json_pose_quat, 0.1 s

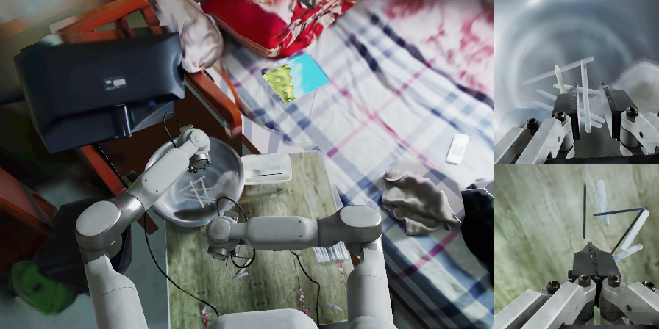R 347 69 94, 0 0 -100, -27 -96 0, 0. L 654 155 128, 17 5 -99, 27 -96 0, 18. Camera 75 16 1336, 44 -3 -90, -6 -100 0
{"right": {"position": [0.347, 0.069, 0.094], "rotation": [0.002, -0.991, 0.134, 0.001], "gripper": 0.000}, "left": {"position": [0.654, 0.155, 0.128], "rotation": [0.013, -0.987, -0.133, -0.085], "gripper": 0.018}}

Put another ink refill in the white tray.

{"right": {"rotation": [0.003, -0.991, 0.134, 0.001], "gripper": 0.019}, "left": {"gripper": 0.019}}
